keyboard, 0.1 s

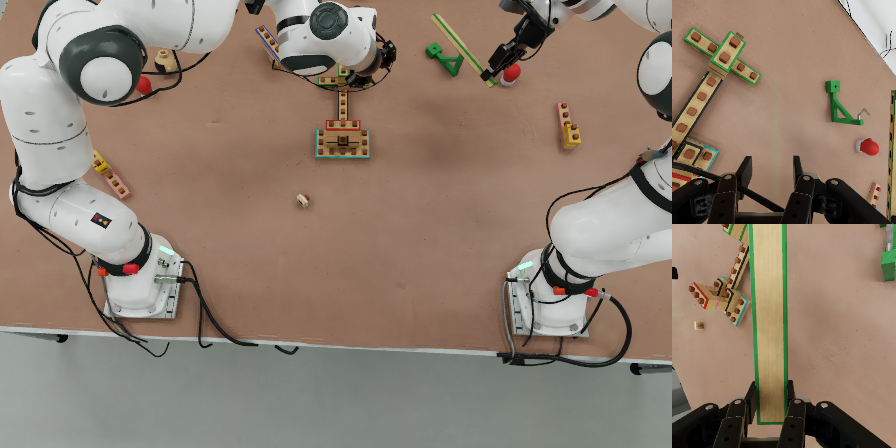R 389 928 764, -52 81 -26, 65 57 50, 32. L 106 918 761, 35 86 37, 77 -49 40, 45. Camera 1138, -1 93 36, 100 1 0

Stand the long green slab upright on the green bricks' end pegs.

R> a25 r2 s12 k4 e4 j1 x32 L> x1
